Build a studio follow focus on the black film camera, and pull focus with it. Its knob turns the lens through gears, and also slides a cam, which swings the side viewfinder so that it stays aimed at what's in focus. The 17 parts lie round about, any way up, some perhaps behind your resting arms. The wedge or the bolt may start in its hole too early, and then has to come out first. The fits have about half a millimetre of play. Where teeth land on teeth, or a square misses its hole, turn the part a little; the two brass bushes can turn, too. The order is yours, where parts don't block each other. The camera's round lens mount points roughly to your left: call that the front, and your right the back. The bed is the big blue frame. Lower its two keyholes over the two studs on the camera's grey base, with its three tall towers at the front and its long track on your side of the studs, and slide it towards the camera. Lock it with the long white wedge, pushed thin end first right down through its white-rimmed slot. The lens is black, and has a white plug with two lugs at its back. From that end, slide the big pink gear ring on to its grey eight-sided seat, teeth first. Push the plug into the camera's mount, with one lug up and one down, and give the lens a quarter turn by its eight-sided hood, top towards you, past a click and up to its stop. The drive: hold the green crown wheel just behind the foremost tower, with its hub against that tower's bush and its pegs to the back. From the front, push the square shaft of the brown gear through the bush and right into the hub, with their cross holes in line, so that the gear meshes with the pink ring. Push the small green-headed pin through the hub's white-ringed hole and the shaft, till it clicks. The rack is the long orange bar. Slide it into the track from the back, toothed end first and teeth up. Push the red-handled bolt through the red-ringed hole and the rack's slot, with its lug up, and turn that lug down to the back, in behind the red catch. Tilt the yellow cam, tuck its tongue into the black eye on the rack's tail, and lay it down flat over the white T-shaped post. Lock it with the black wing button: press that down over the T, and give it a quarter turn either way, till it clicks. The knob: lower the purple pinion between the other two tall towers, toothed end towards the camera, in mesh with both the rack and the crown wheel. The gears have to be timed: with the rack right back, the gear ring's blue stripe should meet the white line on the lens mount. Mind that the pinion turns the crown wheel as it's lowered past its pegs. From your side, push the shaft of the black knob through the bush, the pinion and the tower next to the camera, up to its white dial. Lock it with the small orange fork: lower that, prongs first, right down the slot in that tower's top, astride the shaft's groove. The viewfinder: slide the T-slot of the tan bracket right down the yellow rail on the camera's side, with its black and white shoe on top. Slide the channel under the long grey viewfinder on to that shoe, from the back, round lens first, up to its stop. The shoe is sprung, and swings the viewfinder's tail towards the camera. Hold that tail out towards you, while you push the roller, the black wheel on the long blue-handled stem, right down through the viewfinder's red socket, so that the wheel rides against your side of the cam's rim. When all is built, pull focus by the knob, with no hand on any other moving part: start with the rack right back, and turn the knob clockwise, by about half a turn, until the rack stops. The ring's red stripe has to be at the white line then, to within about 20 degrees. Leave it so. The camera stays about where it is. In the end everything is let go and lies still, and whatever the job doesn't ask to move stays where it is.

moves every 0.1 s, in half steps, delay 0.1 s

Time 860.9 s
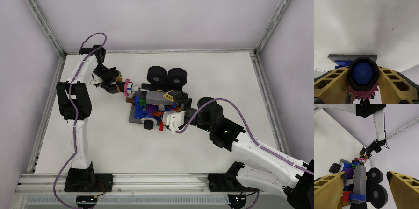C561 R505676347420527554511419557081 L458726398543590494508502600050

hold
hold
L501496502
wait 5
R499504510500504493500
R501510521497508485500
R500514529497512478500
R500516536497516473500
